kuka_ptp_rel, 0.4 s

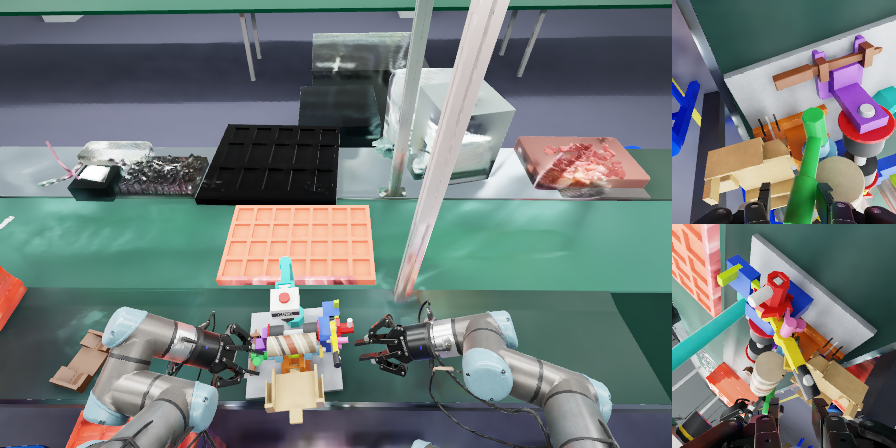R joints 70 -113 144 -92 -33 189, 293 -32 170, 3 88 -48, -70 -33 -64, 30. L joints 81 -114 154 -146 -132 -274, 265 217 133, 10 -70 -71, 97 -9 23, 41. Camera -59 10 974, 68 4 -73, 5 -100 0

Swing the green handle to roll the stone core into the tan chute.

R: GRIP(29.5)
L: PTP_REL {A1 -0.21, A2 -0.10, A3 0.72, A4 -0.77, A5 -0.03, A6 1.69}
L: GRIP(40.0)
